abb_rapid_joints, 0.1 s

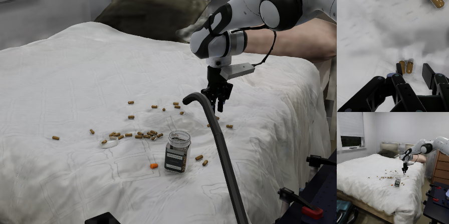R joints -19 66 -18 -66 21 129 -25, 646 -375 53, -1 1 -100, 28 96 1, 36. Camera -73 971 687, 52 -76 -39, -82 -57 0
MoveAbsJ [-18.6,65.7,-17.8,-66.2,21.0,128.5,-24.7], vmax, fine, tool0;
g_MoveTo 36.1;

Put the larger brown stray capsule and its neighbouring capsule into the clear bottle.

MoveAbsJ [-19.4,68.8,-17.4,-63.3,21.4,130.0,-24.6], vmax, fine, tool0;
g_MoveTo 35.9;
